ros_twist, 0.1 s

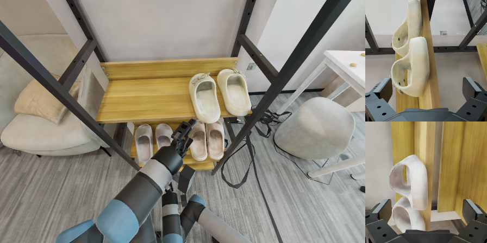R 343 84 503, 98 7 -20, -20 -3 -98, 85. L 374 -27 878, 78 -59 -20, -18 9 -98, 85. Camera 160 16 1246, 57 -4 -82, -7 -100 0

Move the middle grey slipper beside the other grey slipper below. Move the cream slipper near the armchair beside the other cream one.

finished: true
